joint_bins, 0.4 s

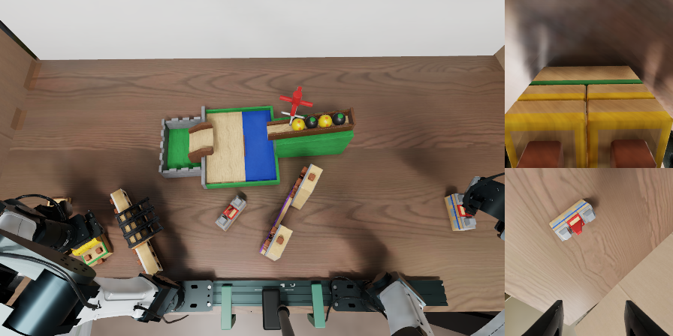R joints -48 63 79 -76 0 -109, 160 -427 294, 33 -36 -87, 79 -41 46, 37. L joints 60 99 55 -45 0 27, 138 494 45, 1 1 -100, 56 -83 0, 89. Camera 60 37 806, 34 2 -94, 0 -100 -2

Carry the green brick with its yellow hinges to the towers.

128 128 128 128 128 128 104 128 128 128 128 128 128 250
